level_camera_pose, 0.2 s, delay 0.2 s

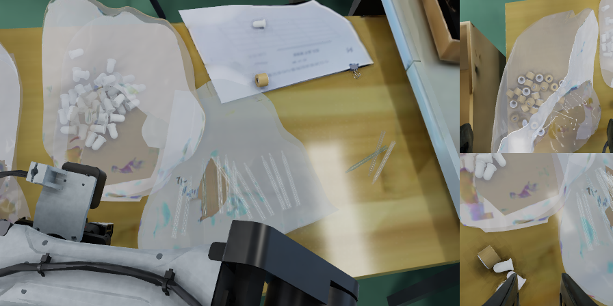R -57 618 204, 30 72 63, 95 -21 -22, 30. L -319 394 242, -4 87 49, 100 0 8, 98. Camera 707, 16 88 46, 98 -18 0
R486654301530572563595479478030 L420598310496587549600500508098

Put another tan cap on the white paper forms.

R478661298533565568590501456029
